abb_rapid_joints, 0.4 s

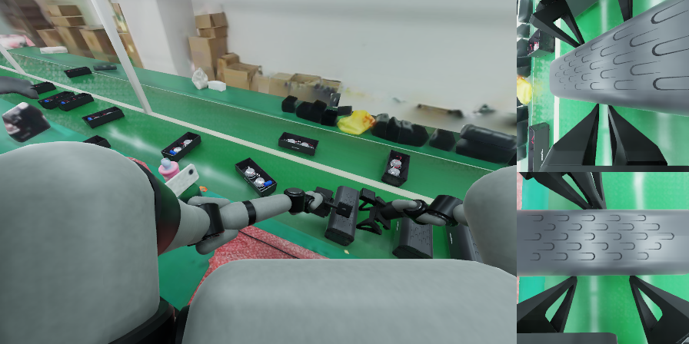R joints -16 81 -45 -98 26 -1 -37, 408 -335 55, 25 47 -85, 88 -47 1, 84. L joints -25 2 -67 -74 -37 10 -31, 455 -229 59, 22 -66 -72, -72 39 -58, 13. Torso joints 680. Base. Camera 64 61 648, 70 -1 -71, 0 -100 1
T_ROB_R: MoveAbsJ [-16.3,80.8,-45.1,-98.0,26.4,-0.6,-36.6], vmax, fine, tool0;
T_ROB_R: g_MoveTo 84.2;
T_ROB_L: MoveAbsJ [-25.1,2.0,-66.8,-73.9,-37.3,9.6,-30.8], vmax, fine, tool0;
T_ROB_L: g_MoveTo 13.0;
Set_torso [680.0];
Set_base [0.0,0.0,0.0];

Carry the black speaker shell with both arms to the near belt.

T_ROB_R: MoveAbsJ [-16.3,81.0,-44.9,-97.8,26.6,-0.6,-36.8], vmax, fine, tool0;
T_ROB_L: MoveAbsJ [-25.1,2.4,-66.8,-74.1,-37.0,9.6,-30.7], vmax, fine, tool0;
T_ROB_L: g_MoveTo 13.3;
